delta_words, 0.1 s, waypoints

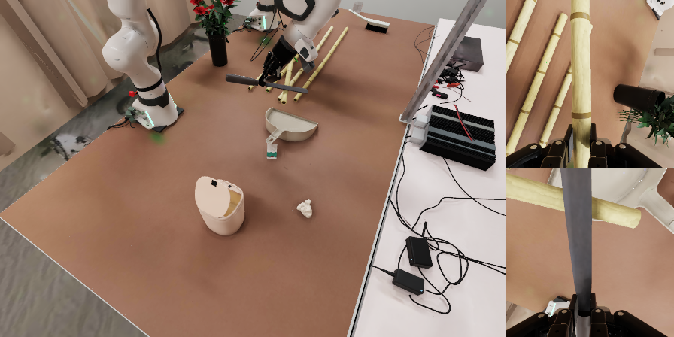R 21 536 812, -54 84 4, 11 12 -99, 17. L 199 518 1249, -67 73 10, -73 -68 3, 21. Camera 770, -2 79 61, 100 3 0

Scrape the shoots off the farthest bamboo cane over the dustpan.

R left 18 down 9 near 43 tipnear 1 ccw 2 close 16 L right 0 tipaway 0 close 20
